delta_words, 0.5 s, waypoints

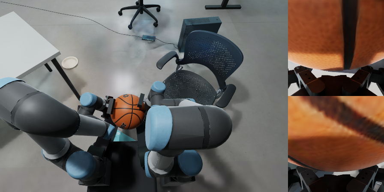R 13 993 437, -24 96 -17, 18 22 96, 85. L -213 989 492, 26 93 27, -18 32 -93, 85. Camera 1622, 0 86 51, 100 0 0

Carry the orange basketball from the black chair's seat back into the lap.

R left 17 down 7 near 7 tipleft 1 L left 9 down 8 near 10 tipright 1
